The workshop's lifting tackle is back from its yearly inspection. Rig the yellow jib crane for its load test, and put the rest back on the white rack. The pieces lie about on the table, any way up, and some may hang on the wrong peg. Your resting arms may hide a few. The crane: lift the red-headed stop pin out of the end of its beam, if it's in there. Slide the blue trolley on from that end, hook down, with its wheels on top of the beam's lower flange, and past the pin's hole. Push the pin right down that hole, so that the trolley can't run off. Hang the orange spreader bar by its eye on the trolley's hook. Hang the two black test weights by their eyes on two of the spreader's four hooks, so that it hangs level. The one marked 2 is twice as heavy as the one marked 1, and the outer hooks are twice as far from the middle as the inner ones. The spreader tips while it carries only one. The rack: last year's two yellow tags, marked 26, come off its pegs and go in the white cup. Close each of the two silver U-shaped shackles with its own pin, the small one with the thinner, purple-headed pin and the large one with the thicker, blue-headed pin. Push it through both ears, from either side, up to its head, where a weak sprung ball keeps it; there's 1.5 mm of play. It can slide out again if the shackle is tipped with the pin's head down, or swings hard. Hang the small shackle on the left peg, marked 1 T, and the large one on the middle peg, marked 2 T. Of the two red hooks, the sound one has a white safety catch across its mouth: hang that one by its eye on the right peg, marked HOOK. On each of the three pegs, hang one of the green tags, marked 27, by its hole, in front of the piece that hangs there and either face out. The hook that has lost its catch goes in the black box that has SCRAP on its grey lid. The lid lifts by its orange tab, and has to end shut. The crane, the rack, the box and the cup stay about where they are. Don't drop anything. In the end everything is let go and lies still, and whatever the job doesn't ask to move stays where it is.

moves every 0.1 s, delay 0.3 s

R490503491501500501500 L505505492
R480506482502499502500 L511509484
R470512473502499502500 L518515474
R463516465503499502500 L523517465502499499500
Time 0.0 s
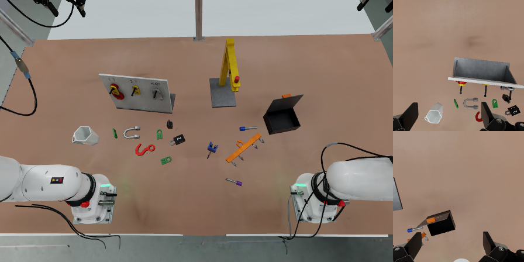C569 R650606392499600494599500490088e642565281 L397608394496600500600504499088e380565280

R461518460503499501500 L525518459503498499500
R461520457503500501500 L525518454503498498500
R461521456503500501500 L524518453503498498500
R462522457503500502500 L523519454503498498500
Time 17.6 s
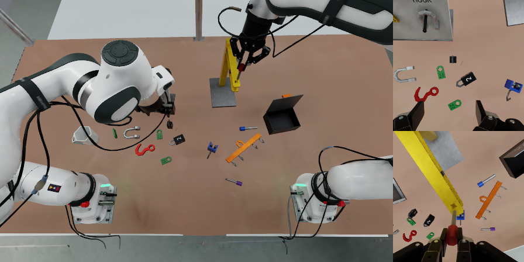C569 R543629356488597478589501455018e628566278 L469658325501599510599500489075e385567234

R498500503 L534520502
R498500503 L536523500501502499500
R498500503 L538525499501502498500
R498500503 L543529498501502498500
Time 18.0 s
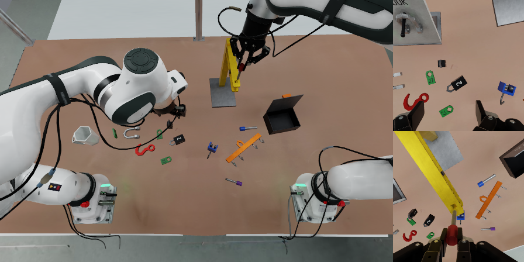C569 R543629357488597477589501455018e628566279 L478664326502599512599500485075e388565242

R498500502 L535523497
L536525495500502497500
L537528494501503497500
L541531492502503497500
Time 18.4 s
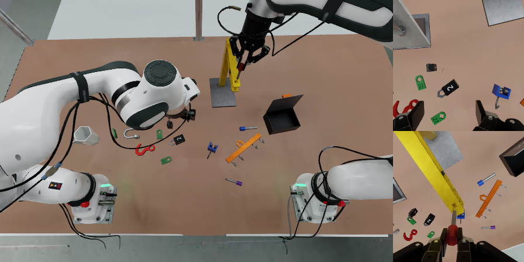C569 R543629357487596476589500455018e627566280 L487670325502599515598501481075e392565251

R502500500 L544536487501503497500
R503500501 L546538484500504496500
R503501501 L540533484498503495500
R502500500 L540536481498504495500
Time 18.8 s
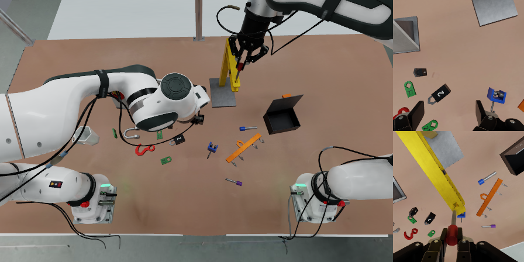C569 R542629357487596475589500455018e627566281 L494676325502598519597502477075e394565261

L539538479500504495500
L538537477501504496500
L537540472502505496500
L536542471503505496500
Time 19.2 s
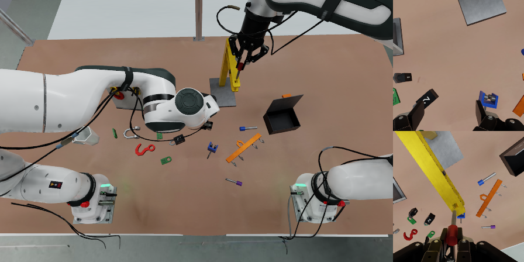C569 R542629357488596476589500455018e627566281 L504685323505597523596501472075e398568279

L535543471505506495500
L531545468506506495500
L527543468507506495500
L522539469507506495500
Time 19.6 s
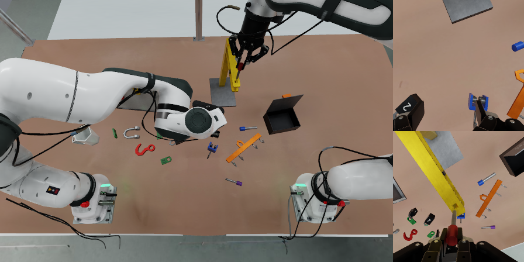C569 R542629357488596476589500455018e627566281 L512695319509595529594501467075e404573289

L518531473505505495500
L514526475504504496500
L511522478503504496500
L509520479503504496500
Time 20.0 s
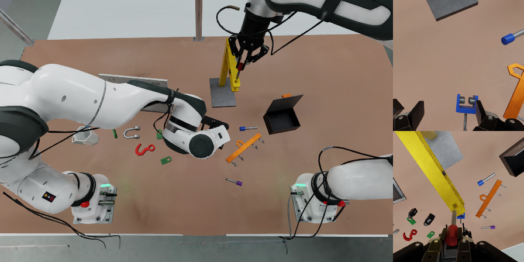C569 R542629357488596476589500455018e627566281 L518706313514592537592502462075e411577292

L507519479503503496500
L505517479501502497500
L503517479501502497500
L502517480501503497500
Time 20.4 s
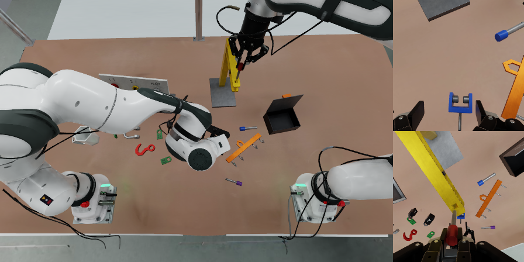C569 R542629357488596476589500455018e627566281 L520709311517589542591502459075e415579292

L500517480501503497500
L499516480
R502501500 L497515479500502499500
R501502500 L497514480
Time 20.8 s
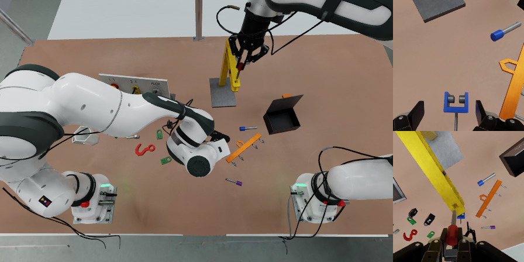C569 R542629357488596476589500455018e627566281 L521711310520587545590501457075e416580292

L496513481
L495512483
L495512484
L495511485
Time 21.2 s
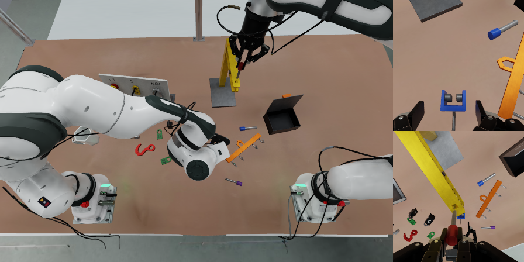C569 R543629357488596476589500455018e627566281 L522712309521587545590501456075e417581292

L495511484
L495511484
L495511484
L495511484
L495511484
L496510485
L498506489
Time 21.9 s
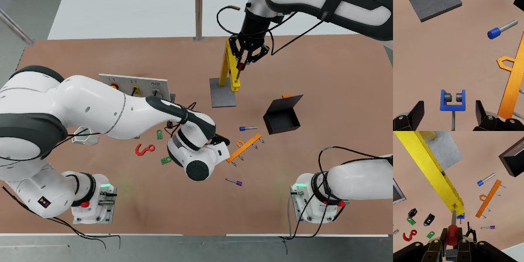C569 R543629357488596476589499455018e627566281 L521713309521586546590501456075e418581292

L500503495
hold
hold
hold
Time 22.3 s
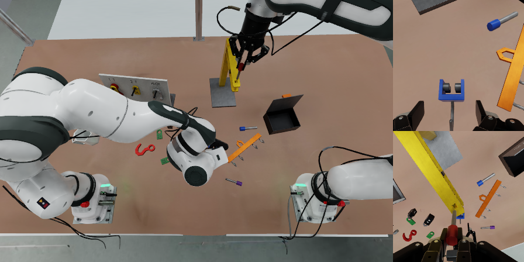C569 R543629357488596476589499455018e627566281 L520715304521587545590501456075e419581291

hold
hold
hold
hold
